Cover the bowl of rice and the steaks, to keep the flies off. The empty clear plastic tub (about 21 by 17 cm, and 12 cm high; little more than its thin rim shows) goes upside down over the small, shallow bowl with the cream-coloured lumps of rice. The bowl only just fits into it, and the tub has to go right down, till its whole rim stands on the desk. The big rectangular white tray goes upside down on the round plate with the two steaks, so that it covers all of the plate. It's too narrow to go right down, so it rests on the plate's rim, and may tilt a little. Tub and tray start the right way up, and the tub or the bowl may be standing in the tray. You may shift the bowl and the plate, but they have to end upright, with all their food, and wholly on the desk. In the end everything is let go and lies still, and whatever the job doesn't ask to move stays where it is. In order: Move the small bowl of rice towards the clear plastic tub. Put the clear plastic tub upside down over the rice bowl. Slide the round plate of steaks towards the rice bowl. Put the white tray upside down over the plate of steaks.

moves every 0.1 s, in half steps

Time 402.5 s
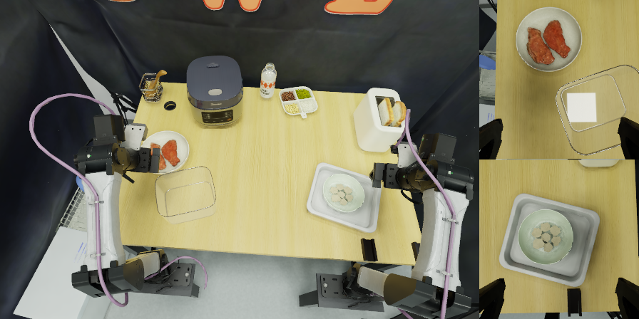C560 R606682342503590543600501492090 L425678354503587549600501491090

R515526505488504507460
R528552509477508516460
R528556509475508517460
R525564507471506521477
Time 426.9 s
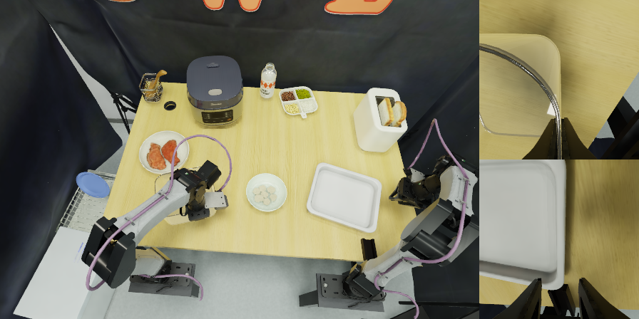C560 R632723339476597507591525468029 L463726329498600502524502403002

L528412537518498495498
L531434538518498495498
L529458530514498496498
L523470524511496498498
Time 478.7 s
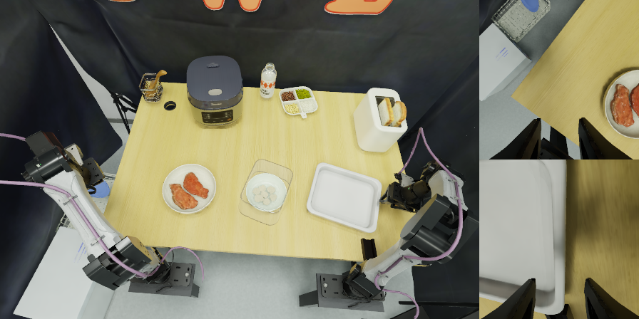C560 R630734340476597507591525467039 L389683336484593532582494557029

L452462497519502526500
L457464502518502524500
L461468504517502522500
L462468506516502523500
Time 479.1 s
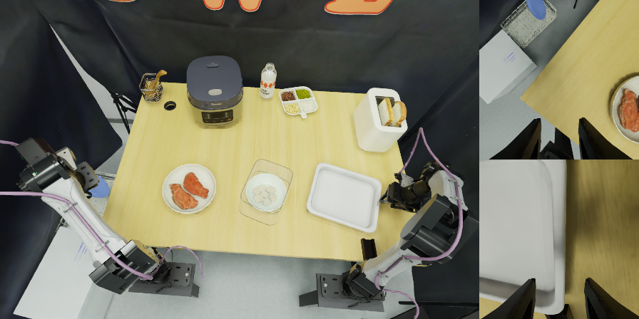C560 R630734340476597507591525467039 L386681333479592534581497558029

L460468507516504523500
L460468507516502523500
L460468507515502522500
L465470511514502520500
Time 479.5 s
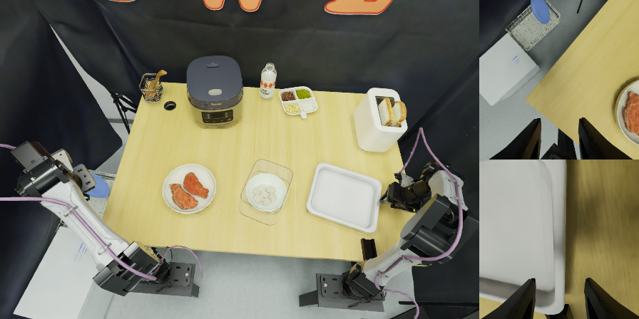C560 R630734340476597507591525467039 L384680332477591535581498559029

L469472513514504520500
L472472516514504517500
L472472516514504517500
L472472516514504517500
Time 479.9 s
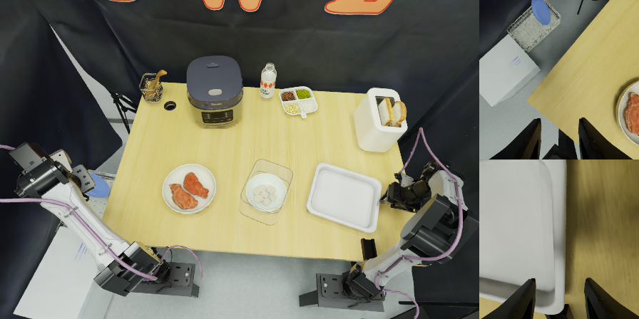C560 R630734340476597507591525467039 L384680331476590536581498559029

L472472516513504518500
L472474516513504518500
L472474516512502516500
L472474516512502516500
L472474516512502516500
L472474516512502516500
L472474516512502516500
L472474516512502516500
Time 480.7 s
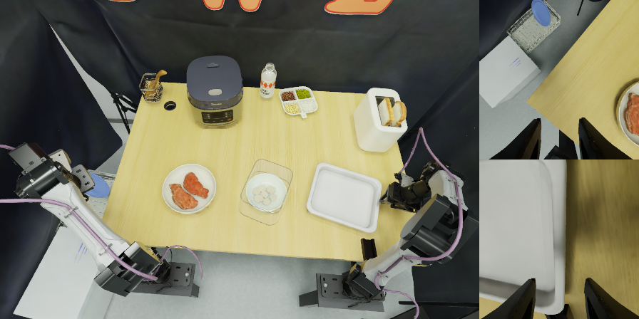C560 R630734340476597507591525467039 L383679332475590537581499558029

L474474515512502516500
L480478514510502513500
L487482510508502509500
L491486508506502506500
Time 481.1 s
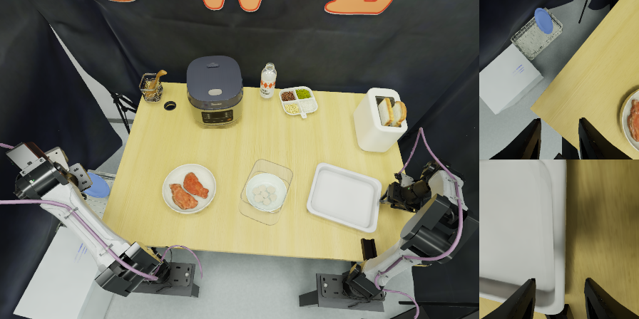C560 R630734340476597507591525467039 L381678333472588539582500558029

L492488507506502506500
L494488506506502506500
L494488506506500506500
L494490506505500504500
